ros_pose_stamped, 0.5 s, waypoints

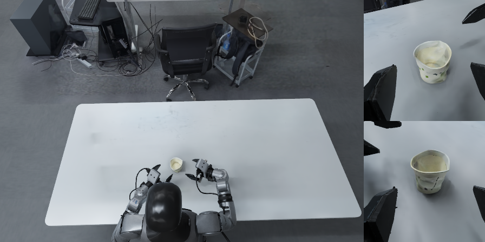R 294 -91 92, 40 83 -39, 90 -44 -1, 79. L 278 41 98, 76 -61 -24, -62 -78 3, 79. Camera -105 -48 1196, 53 0 -85, -1 -100 -1
right_pose: {position: {x: 0.2942, y: -0.0910, z: 0.0925}, orientation: {x: -0.709, y: -0.439, z: -0.466, w: 0.298}}
right_gripper: {position: 0.0791}
left_pose: {position: {x: 0.2776, y: 0.0414, z: 0.0981}, orientation: {x: 0.746, y: -0.252, z: 0.579, w: 0.214}}
left_gripper: {position: 0.0787}

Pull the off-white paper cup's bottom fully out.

right_pose: {position: {x: 0.3296, y: -0.0063, z: 0.0418}, orientation: {x: -0.709, y: -0.438, z: -0.466, w: 0.298}}
right_gripper: {position: 0.0798}
left_pose: {position: {x: 0.2771, y: 0.0420, z: 0.0972}, orientation: {x: 0.747, y: -0.252, z: 0.578, w: 0.213}}
left_gripper: {position: 0.0798}
